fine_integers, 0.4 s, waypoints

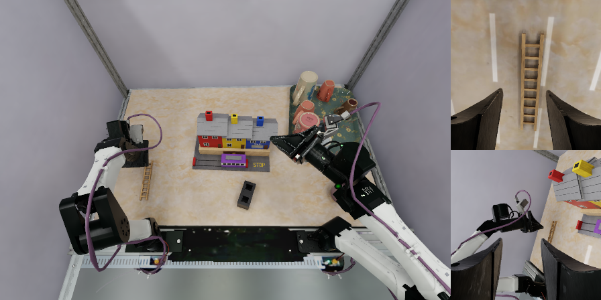R 229 -107 322, 75 66 -1, 27 -31 -91, 42. L 278 386 81, 42 10 -90, 7 -99 -7, 46. Camera -110 21 863, 50 3 -87, 0 -100 -3
22911,-10738,32200,-16300,3512,-9773,4228,27829,38578,8120,-29797,-844,-6631,4610

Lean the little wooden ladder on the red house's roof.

22902,-10732,32207,-16287,3490,-9775,4196,26670,38338,5512,-30569,-535,-4984,4644
